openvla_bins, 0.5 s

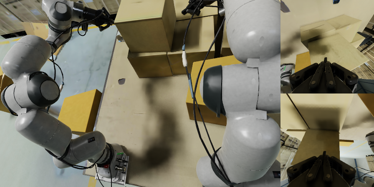R 214 -393 785, -56 14 82, -16 95 -28, 0. L -144 -401 928, 89 8 45, 10 -99 -3, 0. Camera 1038, -32 -39 -86

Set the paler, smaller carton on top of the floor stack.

113 114 138 131 126 128 0 133 106 130 132 129 126 0
